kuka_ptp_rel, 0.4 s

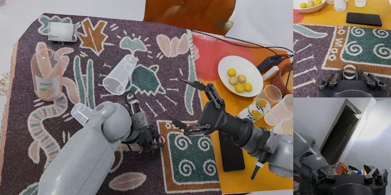R joints -27 20 -53 104 19 38 9, 432 -66 306, 50 87 0, 75 -44 49, 89. L joints 39 -79 14 -66 14 16 50, 424 -125 9, 7 -71 -70, -99 -10 0, 31. Camera 146 192 865, 43 -29 -85, -13 -96 26

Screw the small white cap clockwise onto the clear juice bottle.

R: PTP_REL {A1 0.11, A2 -0.09, A3 -0.02, A4 0.02, A5 0.11, A6 -0.01, A7 -0.08}
L: PTP_REL {A1 0.15, A2 1.06, A3 -0.37, A4 -3.20, A5 -0.25, A6 2.33, A7 1.11}
L: GRIP(0.0)
